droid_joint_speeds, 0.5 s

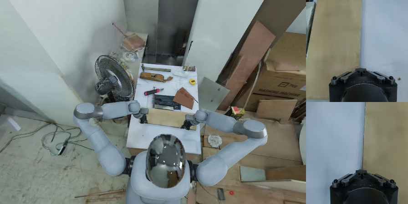R joints 32 40 -104 102 45 -21 -34, 395 -176 18, 0 34 -94, 100 1 0, 0. L joints -22 -42 91 -100 -46 31 35, 412 114 18, 0 -34 -94, -100 0 0, 0. Camera -104 45 1343, 48 3 -88, 9 -100 2

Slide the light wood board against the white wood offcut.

[-0.01, 0.02, 0.01, -0.04, 0.01, 0.02, -0.02, 1.00, -0.07, -0.05, 0.09, 0.04, -0.07, -0.05, -0.02, 1.00]
